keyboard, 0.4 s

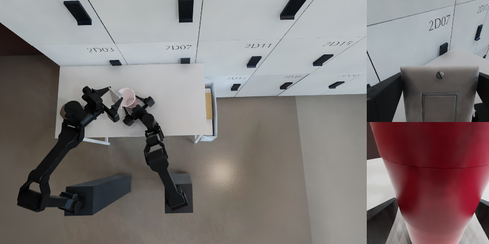R -283 1082 288, -69 10 72, 72 -1 69, 77. L -305 895 274, 63 29 72, 75 1 -66, 67. Camera 1119, -1 99 17, 100 1 0

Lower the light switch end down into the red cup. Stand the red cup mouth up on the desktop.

R> a1 x21 L> d8 f3 w8 i10 l8 x6
